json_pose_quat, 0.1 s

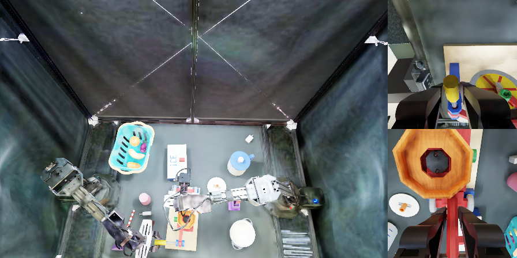R -62 32 187, 17 1 -99, 5 100 2, 15. L -219 133 142, -4 -40 -92, 100 -8 -1, 17. Camera -229 5 1247, 44 -1 -90, 2 -100 2
{"right": {"position": [-0.062, 0.032, 0.187], "rotation": [0.084, 0.024, 0.996, 0.007], "gripper": 0.015}, "left": {"position": [-0.219, 0.133, 0.142], "rotation": [0.136, 0.719, 0.664, -0.154], "gripper": 0.017}}

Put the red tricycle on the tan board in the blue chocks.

{"right": {"gripper": 0.000}, "left": {"position": [-0.220, 0.125, 0.140], "rotation": [0.136, 0.721, 0.662, -0.154], "gripper": 0.000}}
